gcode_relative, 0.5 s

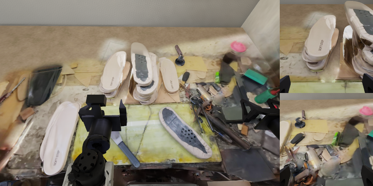R 452 -252 195, 94 -1 -34, -2 -100 -1, 89. L 452 258 186, 94 1 -35, 1 -100 0, 89. Camera 250 156 585, 52 -2 -85, -1 -100 1

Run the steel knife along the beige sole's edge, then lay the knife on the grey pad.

T1 G91 G1 X-10.1 Y13.1 Z1.1 A-6.2 B4.8 C11.8 S89.3
T2 G91 G1 X-1.9 Y-6.9 Z-1.6 A3.6 B4.3 C-10.1 S74.3
